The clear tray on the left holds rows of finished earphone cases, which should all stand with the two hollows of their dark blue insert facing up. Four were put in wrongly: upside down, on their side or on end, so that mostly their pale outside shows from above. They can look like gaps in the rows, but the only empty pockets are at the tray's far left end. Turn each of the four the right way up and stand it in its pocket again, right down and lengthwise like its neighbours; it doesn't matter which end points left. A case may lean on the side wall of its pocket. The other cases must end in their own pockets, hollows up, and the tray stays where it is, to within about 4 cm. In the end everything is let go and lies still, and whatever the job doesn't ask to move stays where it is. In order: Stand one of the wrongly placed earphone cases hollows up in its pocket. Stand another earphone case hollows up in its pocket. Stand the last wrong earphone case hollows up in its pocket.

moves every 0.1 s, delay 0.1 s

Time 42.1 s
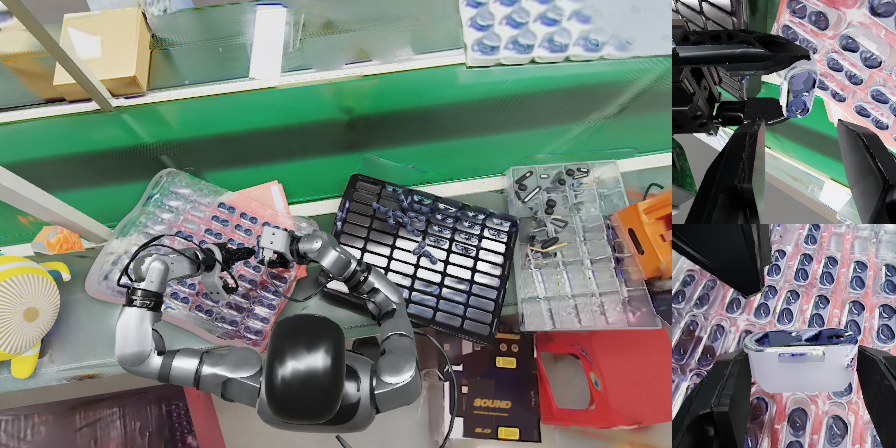C572 R455746313418557510514503599054e528725282 L451736310555577533417555510040e414695256

R498497499
R499498499
hold
hold
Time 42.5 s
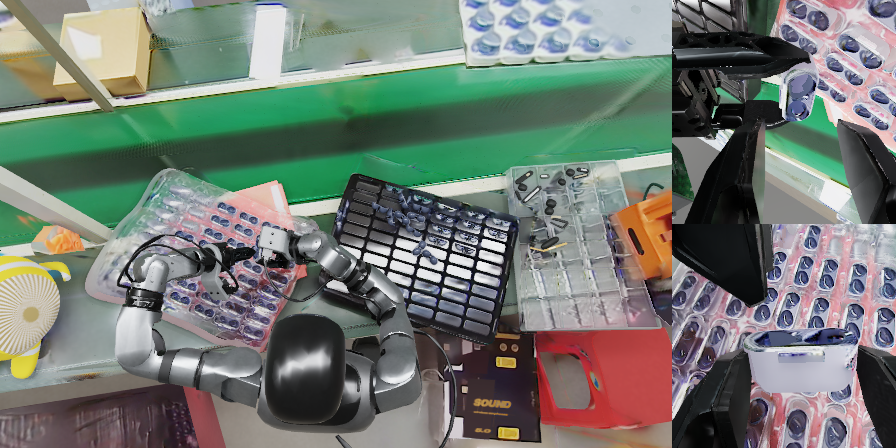C572 R455746313418557510513502599054e527725282 L451736310555577533417555510040e414695256

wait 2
L503505501
L506510502
L511516503
L512520504
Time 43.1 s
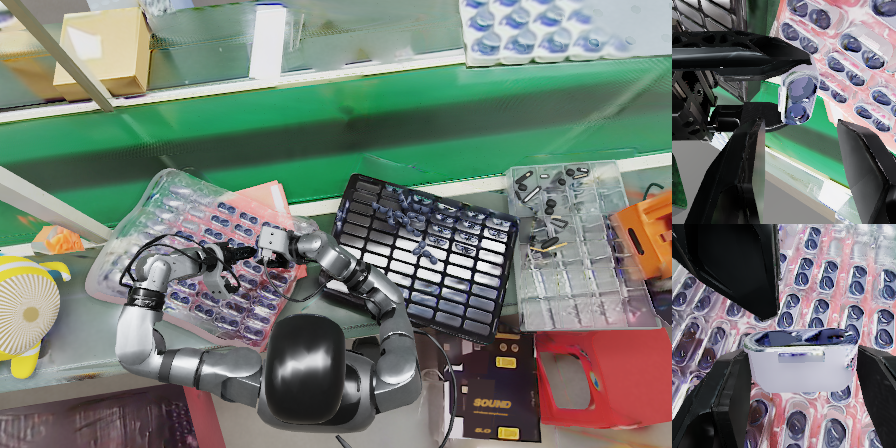C572 R455745313418557510513502599054e527725282 L452738310555576533417556509040e414696256

L510517505
L508513504
L504508502500501501470
L502505500500501501470
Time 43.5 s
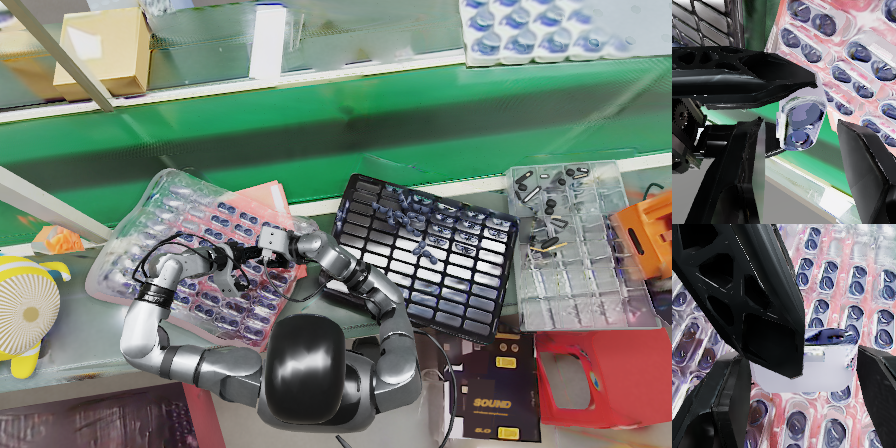C572 R455745313418557510513502599054e527725282 L456743312555576533418556509034e414698258

L500502500500501501482
L501502499500502500488
R500500500500500500517 L501502499500501500488
R500500500500500500517 L501501498500501500488
